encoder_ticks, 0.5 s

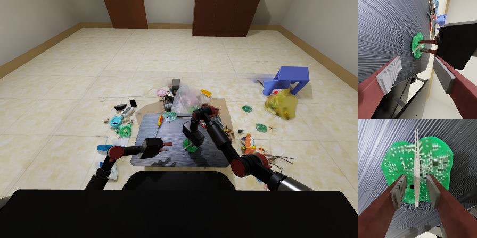R joints 143 -113 -89 -30 -15 85 70, 482 -81 23, 0 0 -100, -77 -64 0, 30. L joints -78 -100 111 -106 -36 62 -29, 423 64 88, 33 -80 -49, 18 -46 87, 49. Torso joints 131. Base. Camera 109 0 766, 61 0 -79, 0 -100 0
3680,757,1041,1711,1878,3019,2846,30,1158,910,3309,837,1637,2753,1713,49,131,0,0,2048

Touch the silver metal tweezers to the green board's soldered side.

3680,754,1041,1657,1877,3075,2837,50,1158,910,3309,837,1637,2753,1713,50,131,0,0,2048
